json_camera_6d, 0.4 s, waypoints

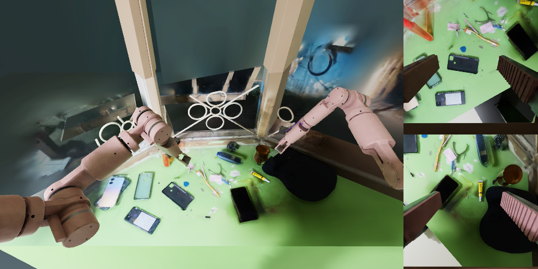R 326 65 846, -27 55 79, 64 -51 58, 81. L -96 110 806, 19 49 85, 87 33 -38, 81. Base. Camera 901, 0 -75 -66
{"right": {"position": [0.326, 0.065, 0.846], "rotation": [-0.722, -0.659, 0.210, 0.635, -0.512, 0.578], "gripper": 0.081}, "left": {"position": [-0.096, 0.110, 0.806], "rotation": [0.462, -0.811, 0.359, 0.866, 0.326, -0.380], "gripper": 0.081}, "base": [0.000, 0.000, 0.000]}

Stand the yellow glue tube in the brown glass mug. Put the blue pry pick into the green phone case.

{"right": {"position": [0.326, 0.065, 0.846], "rotation": [-0.722, -0.660, 0.208, 0.636, -0.512, 0.578], "gripper": 0.081}, "left": {"position": [-0.097, 0.110, 0.806], "rotation": [0.461, -0.810, 0.364, 0.867, 0.324, -0.378], "gripper": 0.081}, "base": [0.020, 0.001, -0.001]}
